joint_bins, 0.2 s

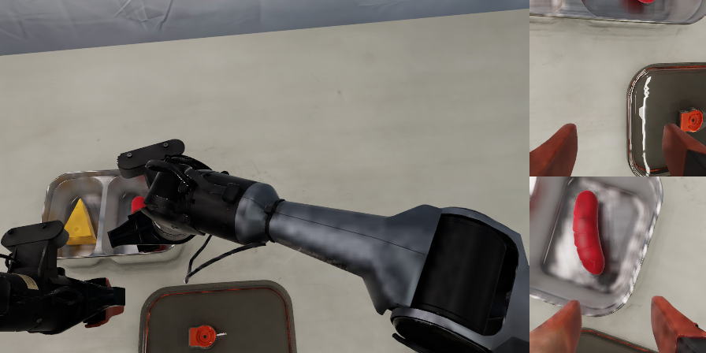R joints 58 117 -92 -8 52 47, 275 91 109, 28 17 -94, 28 -96 -9, 49. L joints -15 65 -31 -20 50 1, 176 197 105, 17 -29 -94, -7 -96 28, 59. Camera -12 -3 729, 49 -6 -87, -12 -99 0

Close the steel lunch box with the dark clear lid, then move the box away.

127 98 177 141 108 135 153 98 135 140 116 109 113 154
